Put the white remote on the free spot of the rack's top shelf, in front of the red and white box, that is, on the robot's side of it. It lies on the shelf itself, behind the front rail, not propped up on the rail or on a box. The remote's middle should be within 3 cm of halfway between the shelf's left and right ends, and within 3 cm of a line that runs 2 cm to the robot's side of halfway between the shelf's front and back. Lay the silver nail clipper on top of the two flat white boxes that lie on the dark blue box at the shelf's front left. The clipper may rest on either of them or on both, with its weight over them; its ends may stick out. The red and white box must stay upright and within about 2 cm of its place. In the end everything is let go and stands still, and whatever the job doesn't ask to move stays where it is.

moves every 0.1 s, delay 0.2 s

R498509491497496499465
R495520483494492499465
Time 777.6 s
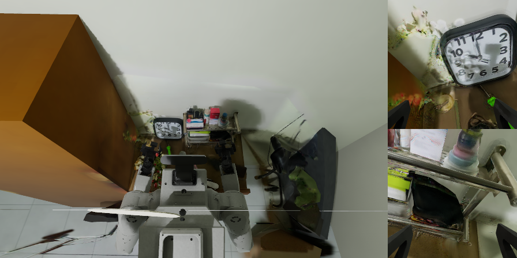C561 R556798394504535594595469508089e572821244 L432803392501539592594531485089e412821242

R494529475491489498478
R494531473490489497500
R494527475491489497500
R495526476491489498500
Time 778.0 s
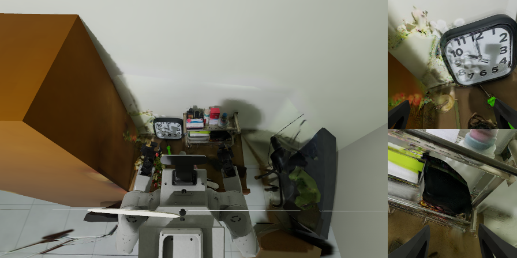C561 R555806388495543590592468521052e578817238 L432803392501539592594531485089e412821242

R495528475491489498500
R494527475491490498500
R494528474491489498500
R494528474491488498500
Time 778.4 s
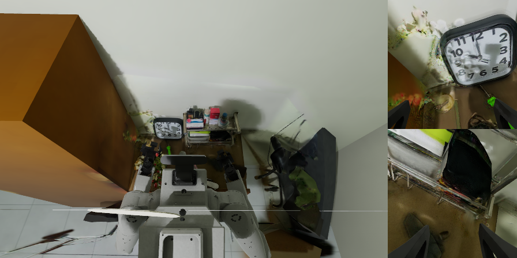C561 R552817377482555582586469540052e590808231 L432803392501539592594531485089e412821242

R496528475491489498500
R496529475491490498500
R495529474491489497500
R495527474491489497500
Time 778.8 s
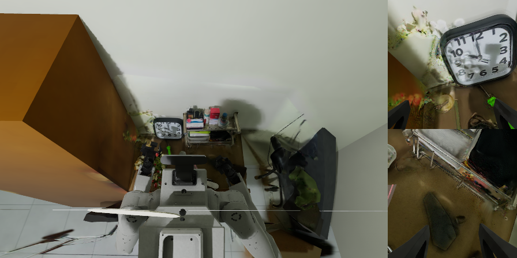C561 R550826368472564572578472555052e600799227 L432803392501539592594531485089e412821242

R496527474491489498500e519483498
R495529474491489498500e517484500
R496528475491490498500
R496527474491489498500
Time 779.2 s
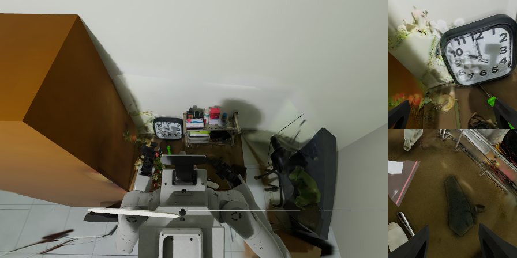C561 R547836358464573559568478569052e609792227 L432803392501539592594531485089e412821242

R496527474491489497500
R497527476491490497500
R496527475491489498500
R498526476492489497500
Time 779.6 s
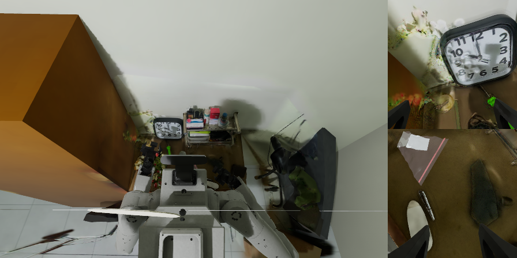C561 R545846348459580543557486581052e616787229 L432803392501539592594531485089e412821242

R498524478492490497500
R499515487495494499500
R500511492497495499500
R499512490497495499500
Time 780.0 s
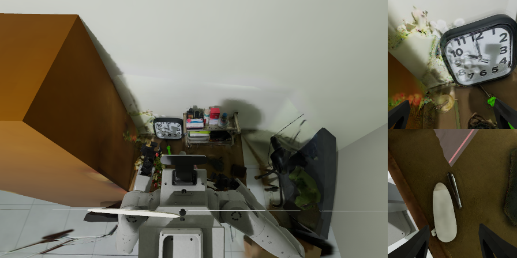C561 R543855339456585529546494589052e622783233 L432803392501539592594531485089e412821242

R499513489496495499500
R500510492497496499500
R500508495498496499500
R500507495498497499500
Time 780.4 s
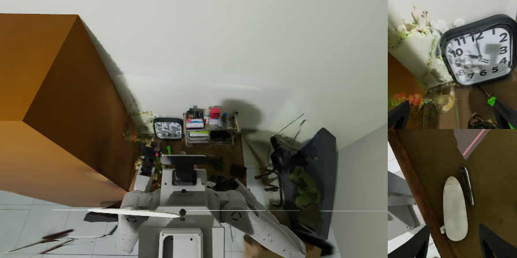C561 R543859336456587523541497591052e623783235 L432803392501539592594531485089e412821242

R500507495498497499500
R500506495498497499500e507496509
R500506495498497500500e508495509
R502505497
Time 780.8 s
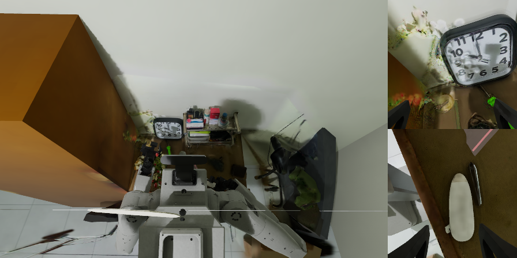C561 R542862333456588518537499593052e625782237 L432803392501539592594531485089e412821242

R501504498
R500502498
R500501499
hold
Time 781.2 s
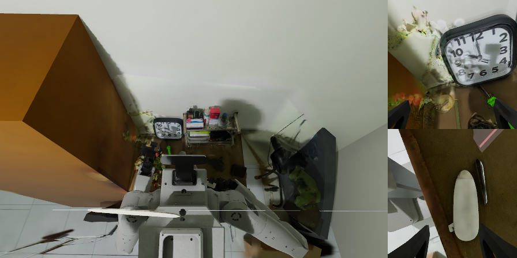C561 R542863332456588517535500594052e626783240 L432803392501539592594531485089e412821242

hold
R500501499
R500501498
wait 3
R496508506
R493515512499499500500
R492522521
R493525526502499499500
R496523519
R497518510
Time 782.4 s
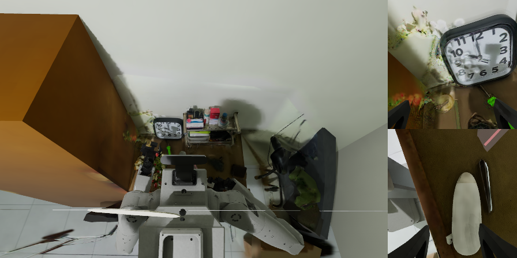C561 R540870335456589514533501594052e625787243 L432803392501539592594531485089e412821242

R500513504
R498510502
R498506502
R499504503
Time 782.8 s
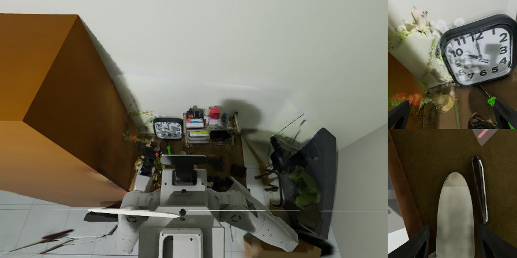C561 R540878338456589515533501594052e621792246 L432803392501539592594531485089e412821242

R499502502501500500495
R499501502501500500495
R498500501500500500492
R499500501500500500492
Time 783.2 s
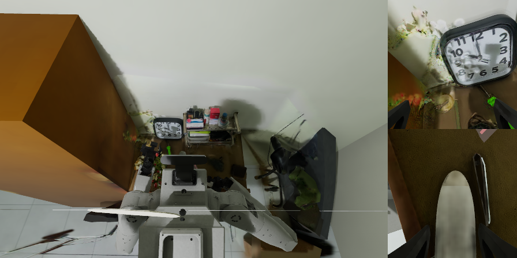C561 R540879338456589515533501594050e621793246 L432803392501539592594531485089e412821242

R499500501501500500492
R499500502501500500492
R499500501500500500492
R499500501500500500495
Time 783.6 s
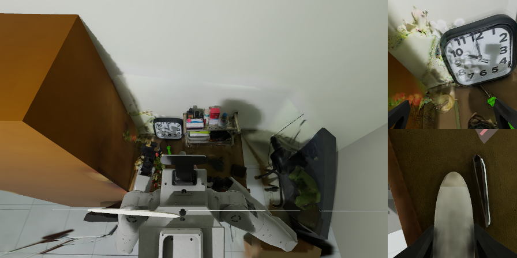C561 R539879338456589515533500595041e621793246 L432803392501539592594531485089e412821242

R499500501500501500506
R499493501
R498486501
R499469500
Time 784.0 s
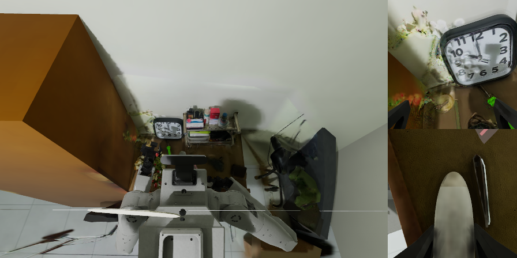C561 R539879338456589515533500594041e621792246 L432803392501539592594531485089e412821242

R499454500
R499468498
R500490498
R500502497
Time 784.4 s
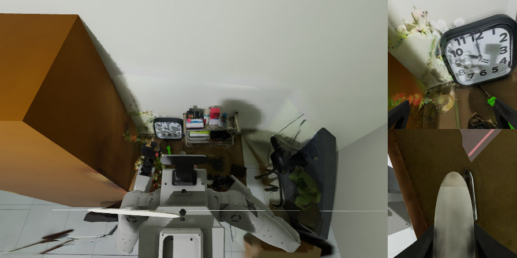C561 R539866340456588517534499594041e623790246 L432803392501539592594531485089e412821242

R498501498
R498500499
hold
hold
